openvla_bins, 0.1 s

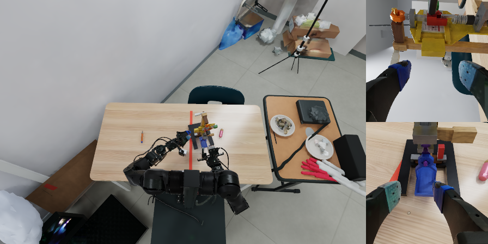R 149 162 1281, -25 -61 75, 96 -22 14, 36. L 41 74 1201, 85 -47 24, 2 49 87, 57. Camera 1328, 0 -46 -89

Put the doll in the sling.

128 128 128 128 128 128 101 128 128 128 128 128 128 155
